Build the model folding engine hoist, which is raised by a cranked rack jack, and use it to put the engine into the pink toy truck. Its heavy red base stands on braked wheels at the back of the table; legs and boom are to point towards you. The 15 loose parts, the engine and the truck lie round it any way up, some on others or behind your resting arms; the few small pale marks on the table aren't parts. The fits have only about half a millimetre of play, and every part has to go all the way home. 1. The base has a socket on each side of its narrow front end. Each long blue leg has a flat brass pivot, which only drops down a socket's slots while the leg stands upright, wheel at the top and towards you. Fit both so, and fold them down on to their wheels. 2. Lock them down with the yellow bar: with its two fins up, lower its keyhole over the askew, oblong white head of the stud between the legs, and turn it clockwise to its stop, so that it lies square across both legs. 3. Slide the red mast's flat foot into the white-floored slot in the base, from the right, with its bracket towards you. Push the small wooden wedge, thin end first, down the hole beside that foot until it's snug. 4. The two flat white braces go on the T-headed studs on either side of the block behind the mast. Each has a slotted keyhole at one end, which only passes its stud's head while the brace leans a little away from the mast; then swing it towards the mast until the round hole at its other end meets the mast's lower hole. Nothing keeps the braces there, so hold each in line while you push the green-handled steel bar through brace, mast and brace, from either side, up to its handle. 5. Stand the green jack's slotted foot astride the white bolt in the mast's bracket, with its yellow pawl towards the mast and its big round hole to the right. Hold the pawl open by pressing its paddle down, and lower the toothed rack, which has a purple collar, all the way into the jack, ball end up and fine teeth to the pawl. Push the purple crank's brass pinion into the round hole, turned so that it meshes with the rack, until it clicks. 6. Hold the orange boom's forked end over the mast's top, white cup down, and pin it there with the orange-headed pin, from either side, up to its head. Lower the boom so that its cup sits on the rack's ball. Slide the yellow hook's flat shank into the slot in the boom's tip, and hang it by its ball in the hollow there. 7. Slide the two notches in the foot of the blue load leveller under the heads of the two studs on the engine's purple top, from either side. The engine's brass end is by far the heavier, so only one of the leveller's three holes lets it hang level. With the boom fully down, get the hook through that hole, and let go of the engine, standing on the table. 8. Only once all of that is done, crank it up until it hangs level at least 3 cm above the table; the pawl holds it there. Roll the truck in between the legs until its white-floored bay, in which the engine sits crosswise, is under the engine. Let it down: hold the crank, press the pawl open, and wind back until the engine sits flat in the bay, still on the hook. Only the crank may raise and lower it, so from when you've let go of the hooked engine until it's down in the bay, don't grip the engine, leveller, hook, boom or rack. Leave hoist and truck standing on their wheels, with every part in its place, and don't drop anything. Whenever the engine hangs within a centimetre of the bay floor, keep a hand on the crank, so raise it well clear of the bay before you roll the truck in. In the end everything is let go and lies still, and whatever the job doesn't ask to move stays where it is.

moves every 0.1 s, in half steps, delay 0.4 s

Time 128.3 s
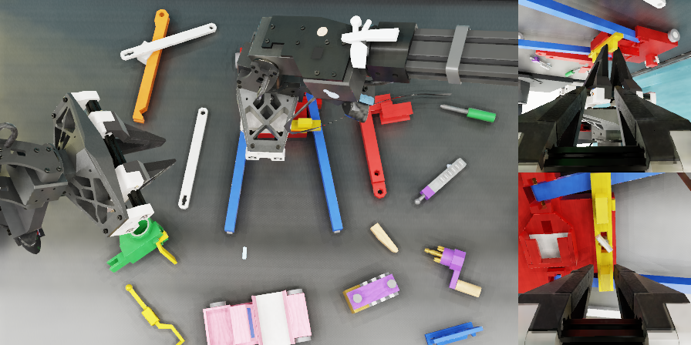C575 R498685318500600500496500400017 L469664300563571532454500589024

R544498483515458490500
R543502486515458490500
R544502488515458490500
R543504489512456490500
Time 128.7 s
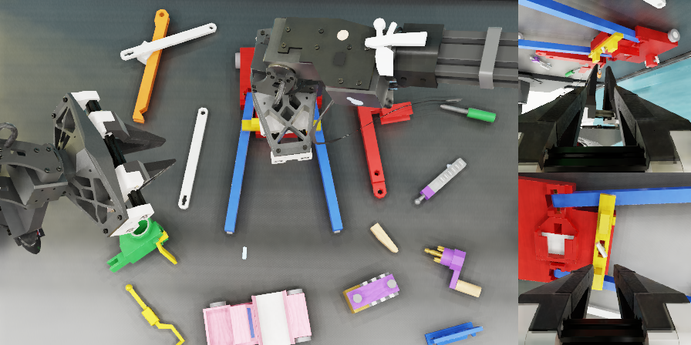C575 R504679316503600507515507401017 L469664300563571532454500589024

R539502491512456490500
R538504492512458490500
R533504493514456488500
R530504495512456490500
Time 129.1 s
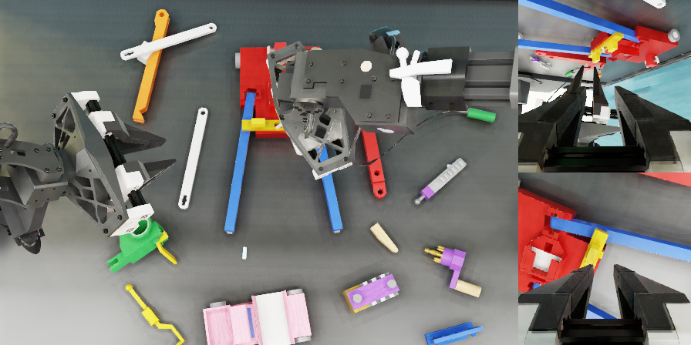C575 R512681314508598517541512409017 L469664300563571532454500589024

R528502496512456490500
R525500498511456488500
R525502498513456487500
R523502499513456487500
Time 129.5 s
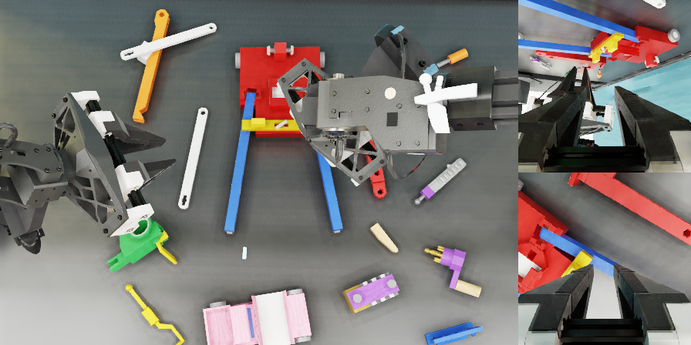C575 R519682313510596526563514424017 L469664300563571532454500589024

R519502497511456488500
R519502497510456486500
R516500499511456488500
R516500499513456487500
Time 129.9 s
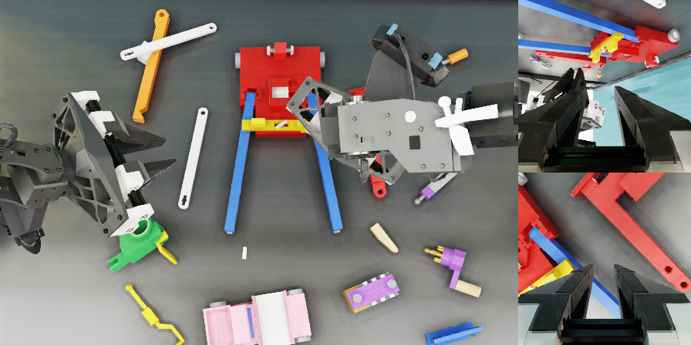C575 R525683313510593534582512444017 L469664300563571532454500589024

R513500498512456485500
R506498498506470491500
R506500498506472491500
R507498500510466489500
